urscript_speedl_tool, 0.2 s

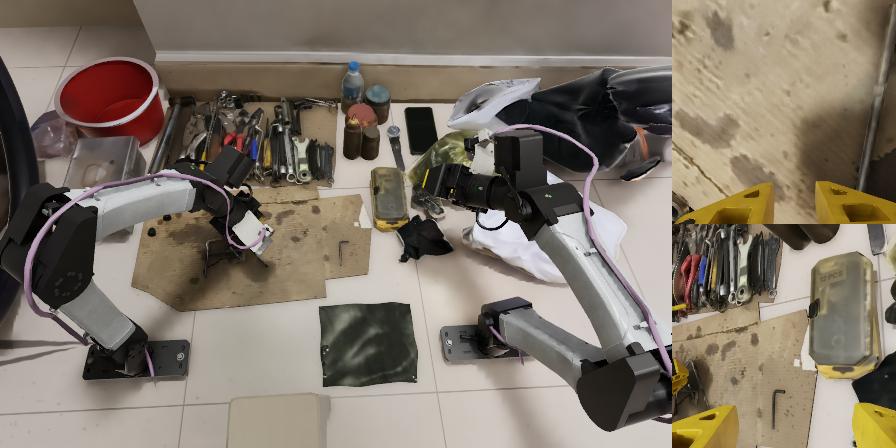R 203 638 448, -51 64 57, 82 57 9, 49. L -182 798 444, 27 95 17, -66 31 -68, 18. Camera 863, 1 87 49, 100 -1 0

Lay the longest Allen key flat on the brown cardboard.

speedl(in_tool([0.000, 0.000, 0.000, 0.00, 0.00, 0.00]), a=5) # right
rq_move(125) # right
speedl(in_tool([-0.030, 0.020, 0.083, -0.38, -0.05, 0.05]), a=5) # left
rq_move(202) # left
